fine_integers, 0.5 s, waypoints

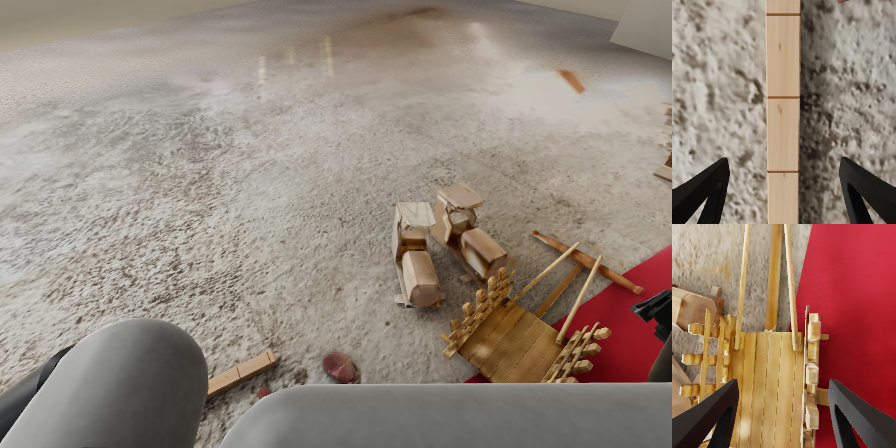R 366 -540 275, 57 -13 -81, -69 -61 -38, 56. L 306 401 111, 15 -29 -95, -88 -47 0, 69. Base. Camera 64 60 859, 69 -1 -72, -1 -100 0
36560,-54042,27464,-25435,12963,-8842,5646,30590,40063,11087,25192,-15179,4236,6852,0,0,0

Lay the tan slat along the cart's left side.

36462,-54314,18637,-25528,13026,-8896,5756,30639,39976,2346,25165,-15180,4240,6933,-7,0,4
